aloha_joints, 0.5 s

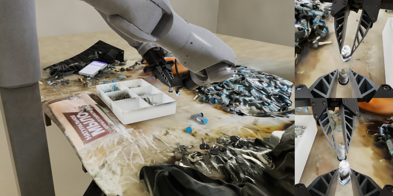R joints -37 -66 14 -28 38 -17 62, 510 -92 40, 12 80 -59, 99 -15 0, 15. L joints 16 -83 52 -38 -92 -16 -41, 510 -43 36, 10 -75 -66, -99 -13 0, 15. Camera -125 -849 396, 51 77 -37, 83 -55 0
[0.275, -1.451, 0.902, -0.660, -1.604, -0.287, -0.715, 0.20, -0.648, -1.153, 0.246, -0.497, 0.670, -0.303, 1.086, 0.19]

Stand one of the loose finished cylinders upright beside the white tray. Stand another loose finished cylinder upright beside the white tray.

[0.328, -1.481, 0.900, -0.567, -1.607, -0.300, -0.756, 0.16, -0.648, -1.223, 0.246, -0.362, 0.673, -0.366, 1.118, 0.17]
